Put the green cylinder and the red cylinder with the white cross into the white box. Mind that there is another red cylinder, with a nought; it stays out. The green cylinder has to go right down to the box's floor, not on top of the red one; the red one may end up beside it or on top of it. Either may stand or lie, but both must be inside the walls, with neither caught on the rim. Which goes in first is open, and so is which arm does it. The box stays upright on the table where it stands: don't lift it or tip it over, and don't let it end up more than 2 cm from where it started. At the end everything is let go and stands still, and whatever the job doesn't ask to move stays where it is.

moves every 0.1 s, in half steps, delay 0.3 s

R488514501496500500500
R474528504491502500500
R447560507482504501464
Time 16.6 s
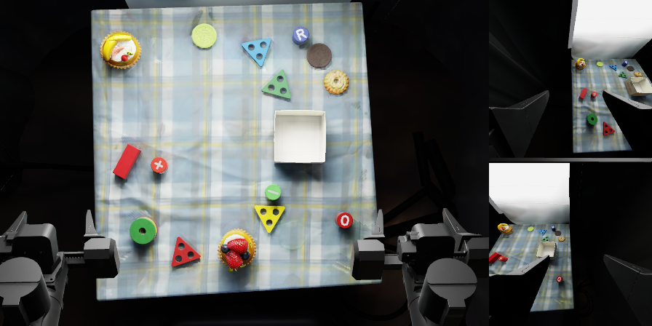C587 R558769250499566576600500501087 L432771250499567575600501501086

R425582510473504501464
R411600513467504500479
R408602514467506500500
R405602512467506500505
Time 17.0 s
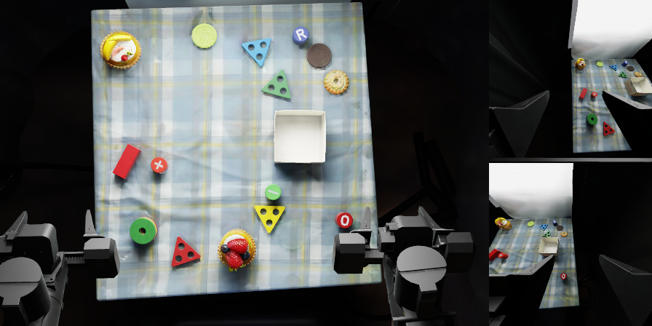C587 R548780251500574567600500499050 L432771250499567575600501501086

R403604511466506502500
R407602511468506503500
R413600513469506501500
R427582511473504501500
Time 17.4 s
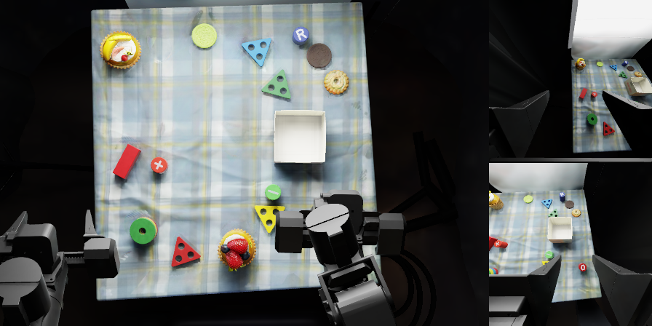C587 R529801253502588548600500496049 L432771250499567575600501501086

R441570509478504501500
R463546505487504501500
R477532503491502500500
R486512502
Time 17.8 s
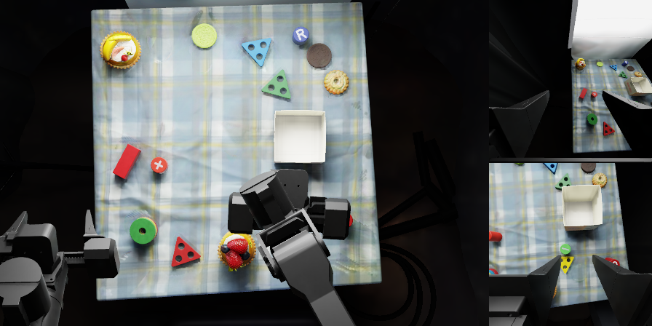C587 R514819255503595530600499492049 L432771250499567575600501501086

R495502502
hold
hold
hold
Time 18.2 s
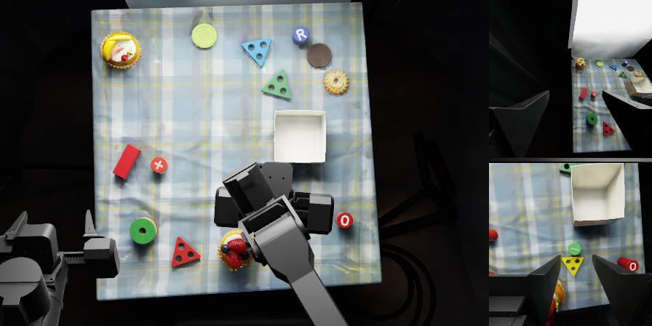C587 R511823255503596526600499491049 L432771250499567575600501501086

R498516504
R499530506
R500546509
R502552510500502500500
R501548507
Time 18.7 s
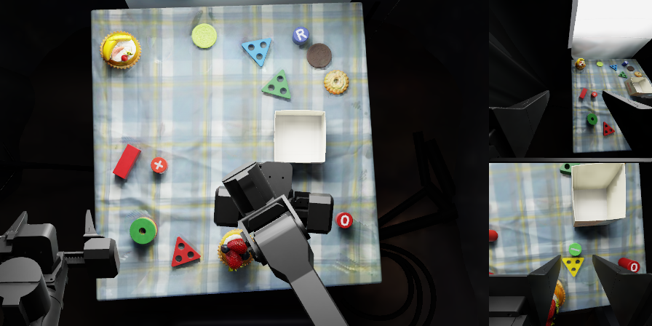C587 R511826255503596526600499491049 L432771250499567575600501501086

R499538506
R500522504
R501514503
R502508501500500500467
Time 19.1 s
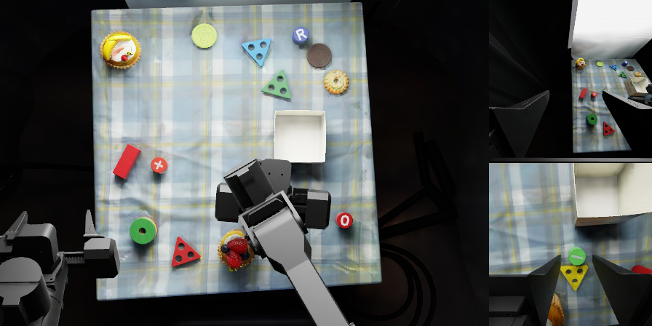C587 R511835257503596526600499491049 L432771250499567575600501501086

R499504502500500500467
R500502500500500500481
R499500502500500500494
R500500500500500500494
